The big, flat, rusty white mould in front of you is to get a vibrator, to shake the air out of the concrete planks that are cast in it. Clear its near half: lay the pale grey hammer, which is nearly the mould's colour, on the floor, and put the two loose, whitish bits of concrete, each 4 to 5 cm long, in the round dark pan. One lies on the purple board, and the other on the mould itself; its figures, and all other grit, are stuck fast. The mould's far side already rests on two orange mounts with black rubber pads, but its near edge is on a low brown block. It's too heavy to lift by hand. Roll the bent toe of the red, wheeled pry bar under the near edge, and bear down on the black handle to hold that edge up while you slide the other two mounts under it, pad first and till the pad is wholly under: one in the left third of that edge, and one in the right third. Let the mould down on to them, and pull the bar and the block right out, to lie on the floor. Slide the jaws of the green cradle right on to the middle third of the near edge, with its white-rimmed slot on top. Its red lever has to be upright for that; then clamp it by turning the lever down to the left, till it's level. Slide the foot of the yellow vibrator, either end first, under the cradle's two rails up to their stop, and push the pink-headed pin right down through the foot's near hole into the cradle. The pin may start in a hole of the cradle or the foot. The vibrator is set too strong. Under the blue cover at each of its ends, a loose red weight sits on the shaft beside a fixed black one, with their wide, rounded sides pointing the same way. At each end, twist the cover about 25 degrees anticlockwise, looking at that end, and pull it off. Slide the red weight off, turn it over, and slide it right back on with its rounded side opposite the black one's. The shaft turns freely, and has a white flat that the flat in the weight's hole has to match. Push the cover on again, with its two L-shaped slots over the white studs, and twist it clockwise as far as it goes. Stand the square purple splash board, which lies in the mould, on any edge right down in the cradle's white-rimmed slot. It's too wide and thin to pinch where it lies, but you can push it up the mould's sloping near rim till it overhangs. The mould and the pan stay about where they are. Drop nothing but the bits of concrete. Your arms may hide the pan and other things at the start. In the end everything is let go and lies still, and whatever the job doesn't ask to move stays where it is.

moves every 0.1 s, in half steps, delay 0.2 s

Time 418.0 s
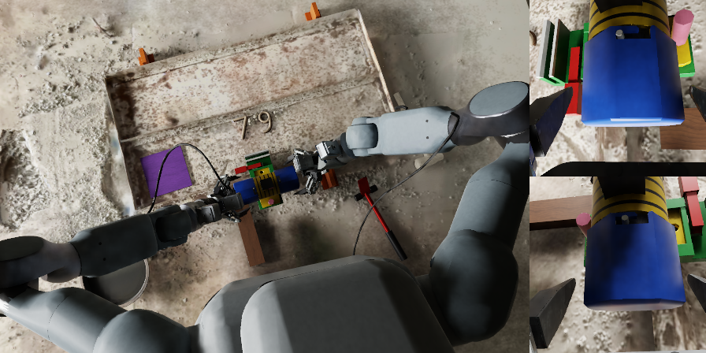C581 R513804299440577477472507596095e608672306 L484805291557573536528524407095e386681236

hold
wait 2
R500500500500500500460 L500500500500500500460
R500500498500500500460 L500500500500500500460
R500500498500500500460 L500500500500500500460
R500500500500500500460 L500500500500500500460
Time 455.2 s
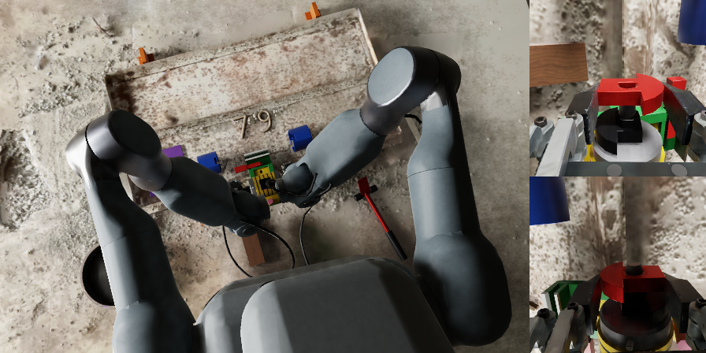C581 R517804302495598519528519406049e560657319 L476805292486595528473469591050e432662291

L529500509502500492490
L506502501
L506500501
L506500501
L506500501
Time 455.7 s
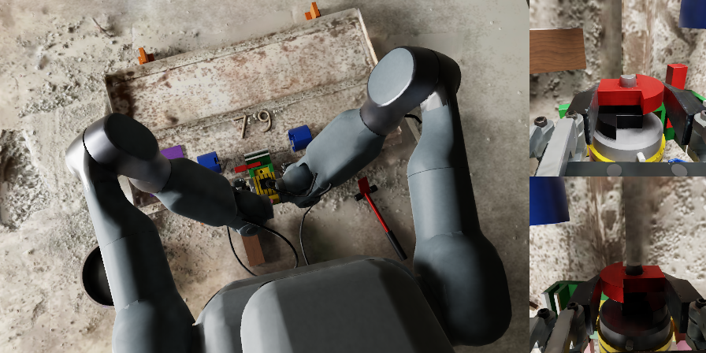C581 R517804302495598519528519406049e560657319 L480805293489595529472469591049e431664290

L506500501
L506500501
L506500501
L506500501
L506500501
L506500501
R500500500500500500540 L506500501500500498540
R500500500500500500540 L506500501500500498540
R504500501500500498538 L504500499500500498538
R510502502500500498519 L502502498500500500519
R508502502500500498505 L500502498498500500506
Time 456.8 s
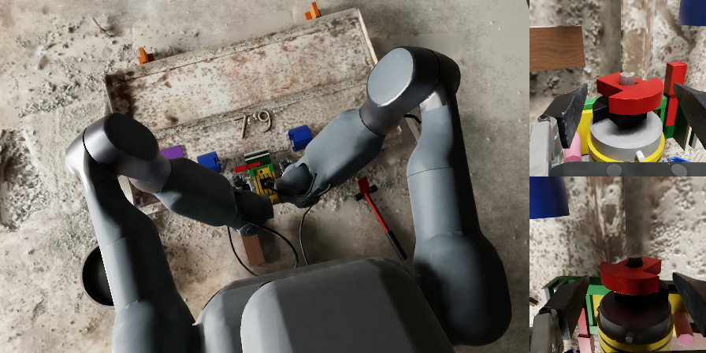C581 R515803302494598518528519406087e560657319 L480805294490595530472469591086e431664290

R508502502
R510502502
R509502504
R507502504
R520476503 L490474490
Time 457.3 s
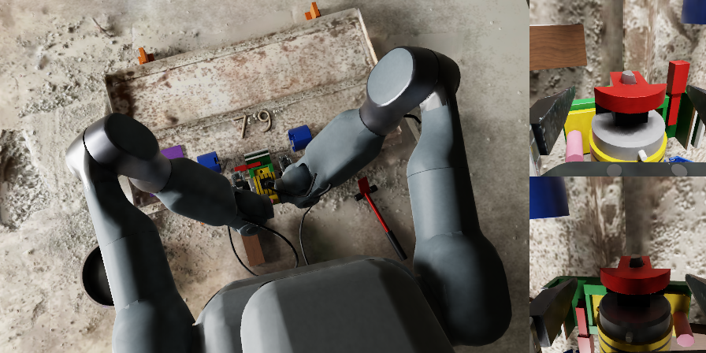C581 R516803301494598518528519406092e561655319 L481805293490595529472469591091e430662290

R533450501 L481448477
R547444511497500503500 L471444473496502491500
R552452514492500508500 L462452477492504480500
R559470528484500517500 L448470492490504471500
R557486538478496524500 L449486501487506466500
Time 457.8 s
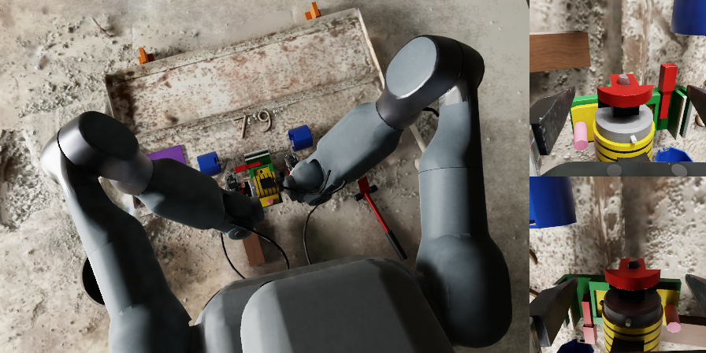C581 R522794302490598515528517405092e570647319 L475795290498596527471473592091e421653285

R566494550480498524500 L441494509487504468500
R563496556482500525500 L439496515489504469500
R544500539477548511500 L460498513483456474500
R526504529472594498500 L477502511475408484500
R503502507467602499500 L505498503471398481500
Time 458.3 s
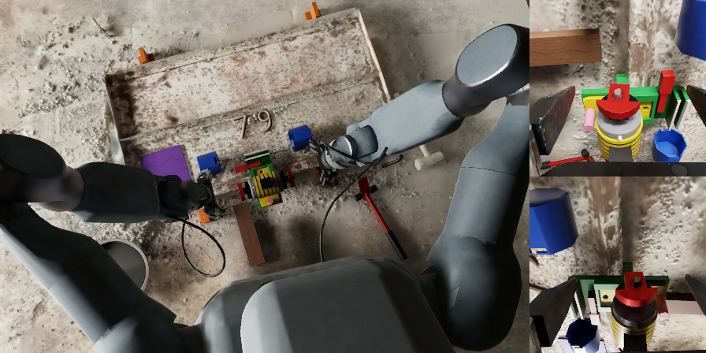C581 R533792309469595496515501401092e593639314 L463793291525595516457496590091e402642270

R505502505466604496500 L508498500471400481500e442552429
R505502505466604496500e578552464 L506500501471400483500e450556431
R503502505468602497500e574554462 L508500502471398481500
R506502501467604499500 L505498503473398482500
R503500503467602499500 L502500502473398484500
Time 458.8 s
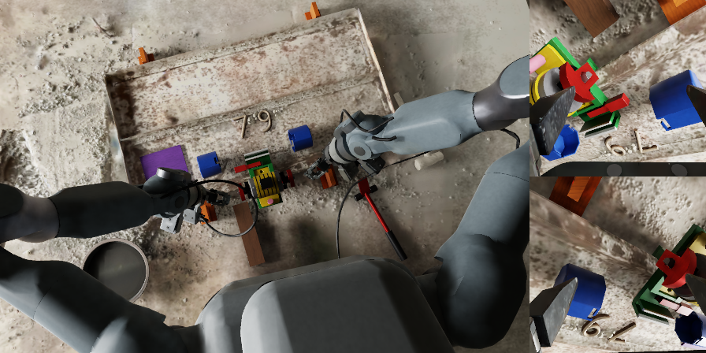C581 R533792308468595497427473437092e610648308 L463793291526595514404525512091e389652254

R506502501466602496500 L504500501473398484500
R503502503466602496500 L506500501471398483500e481550447
R506502501467602499500e544548461 L505500497471398483500e484554443
R508504502467604499500e545552457 L504500501471398481500
R507504497466604498500 L504500499471400481500
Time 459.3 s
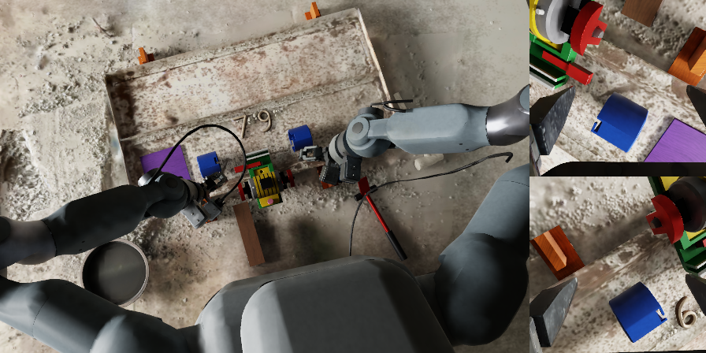C581 R531791309467595500411470534092e620658300 L462793290527595515444528422091e384663242

R502500498466602498500 L502500502473398484500
R508510527472562508500 L481510518480436479500
R512520554479522518500e513526480 L465518535492476473500e492516461
R525528578481516518500e505528487 L439526550496484474500e495514468
R526530576481518518500 L442528546496484474500
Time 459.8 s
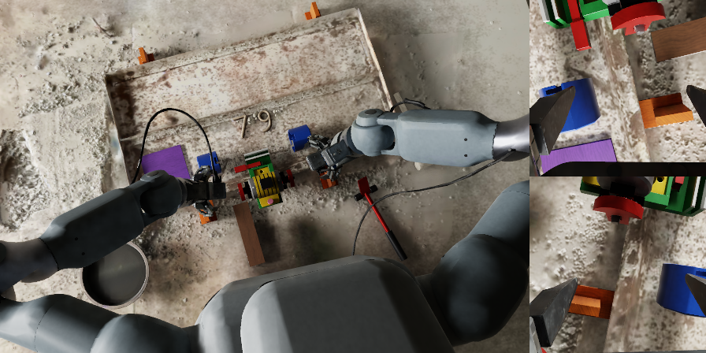C581 R530792313461592495454486588092e626668294 L461795293537592515510512401091e382670232

R525528571484516517500 L445526545497484477500
R523524559486512515500 L451522536496486481500
R519520550489510512500 L463518528495490485500
R516514528493506505500 L478512517497494493500
R511510523495504505500 L483510512499496494500
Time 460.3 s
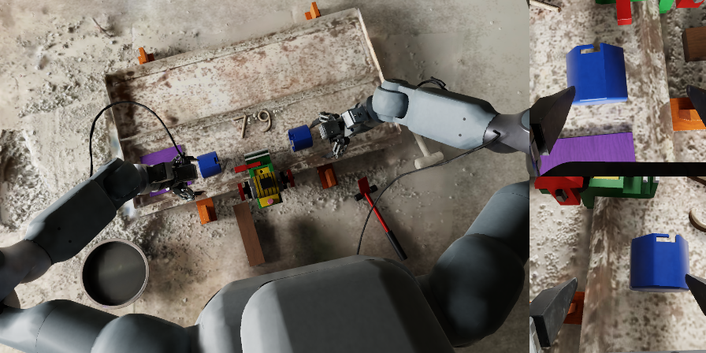C581 R533797328446583487467493594092e624674294 L450799303554583517523505403091e382674230

R507508522492504506500 L489508512498496489500
R511510523495506505500 L483512512497496493500
R510508521497506505500 L487508511499496494500
R509508514495504505500 L492506508499496494500
R509506514495502503500 L490508506497496495500
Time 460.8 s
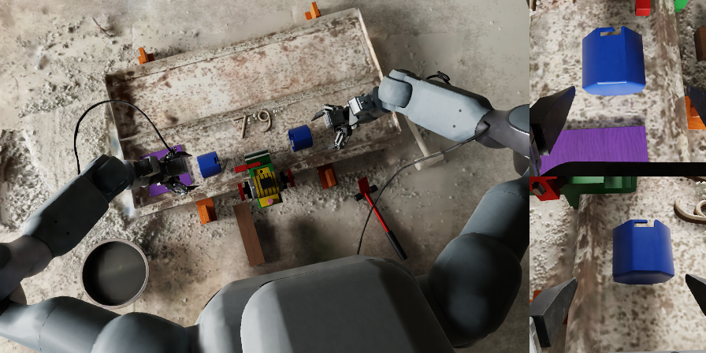C581 R534799333441580485470496595092e620678295 L447801306559579519527503404091e383676231

R509506516497502503500 L492506508497498493500
R507506514497504505500 L492504508499498494500
R506506508 L493506505
R507504504
L506500499
